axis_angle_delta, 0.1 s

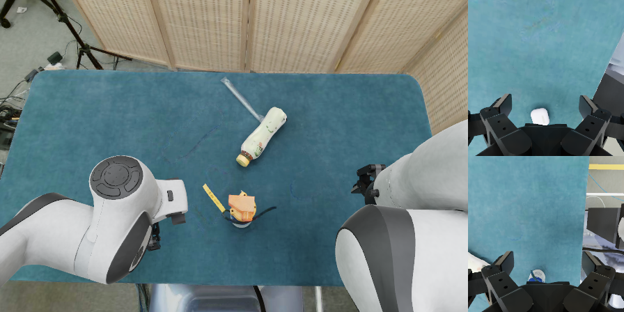R 329 -256 317, 1 -2 -100, -100 -1 -1, 85. L 333 178 154, -3 10 -99, -97 -24 1, 85. Camera 228 -19 855, 37 1 -93, 3 -100 0

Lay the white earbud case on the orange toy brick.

left position: -0.7 5.9 -3.5; rotation: 0.39 0.11 0.91 5.9; gripper: 8.5
